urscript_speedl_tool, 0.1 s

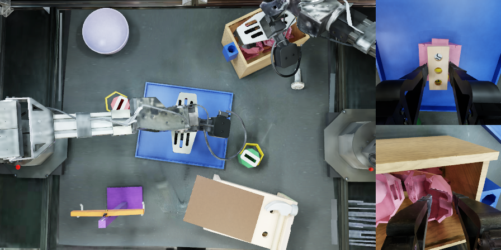R 139 753 273, -20 98 -9, -88 -22 -42, 26. L -35 802 53, 0 100 -1, 10 1 99, 28. Camera 853, -3 100 7, 100 3 0

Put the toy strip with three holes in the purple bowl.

speedl(in_tool([0.000, 0.000, 0.000, 0.00, 0.00, 0.00]), a=5) # right
rq_move(121) # right
speedl(in_tool([0.000, 0.000, 0.000, 0.00, 0.00, 0.00]), a=5) # left
rq_move(155) # left
